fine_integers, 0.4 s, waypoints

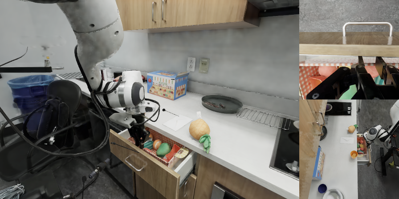R 531 96 163, -1 -13 -99, -4 99 -13, 26. Camera 175 -341 616, 65 67 -37, 72 -70 0
53096,9631,16274,560,-31205,1988,2613

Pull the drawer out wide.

41816,8418,16286,640,-31313,2195,2620
